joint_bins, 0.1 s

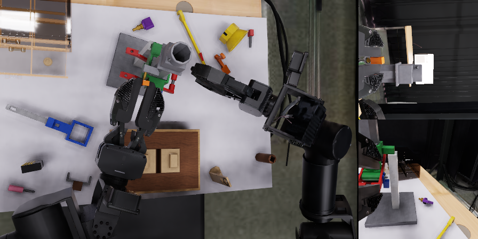R joints -3 -27 1 -118 -135 46 -54, 420 -58 196, 45 76 -46, -13 -46 -88, 26. L joints -2 63 -53 -149 24 0 53, 372 81 286, 95 -30 6, -30 -95 -3, 12. Camera 292 202 876, 4 -30 -95, -1 -95 30

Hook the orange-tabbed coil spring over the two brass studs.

128 128 128 128 128 128 128 82 125 129 131 123 138 136 129 0
